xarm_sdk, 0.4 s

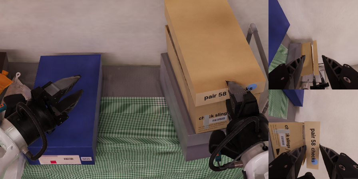R 547 -179 244, 96 16 -21, 19 10 98, 41. L 582 142 216, 72 -69 0, 0 0 100, 49. Camera 90 22 908, 58 0 -82, 0 -100 0
right.set_servo_cartesian([547.5, -178.7, 244.4, 101.9, 4.0, 100.4])
right.set_gripper_position(392)
left.set_servo_cartesian([581.9, 142.1, 216.1, 90.3, -0.1, 46.0])
left.set_gripper_position(470)

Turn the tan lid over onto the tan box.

right.set_servo_cartesian([547.6, -181.1, 238.8, 102.6, 2.9, 101.0])
right.set_gripper_position(0)
left.set_servo_cartesian([581.8, 143.1, 215.3, 90.5, -0.1, 46.1])
left.set_gripper_position(474)
